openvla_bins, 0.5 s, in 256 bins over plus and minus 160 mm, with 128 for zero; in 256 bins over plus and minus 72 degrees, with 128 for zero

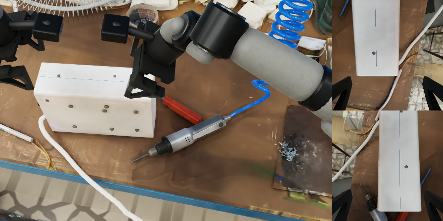R -61 -69 767, -57 37 74, 7 -87 49, 89. L -249 -84 775, 30 50 81, -7 86 -50, 89. Camera 862, 0 -50 -86

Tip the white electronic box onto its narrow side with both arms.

132 130 122 128 128 128 255 129 132 122 128 127 128 255
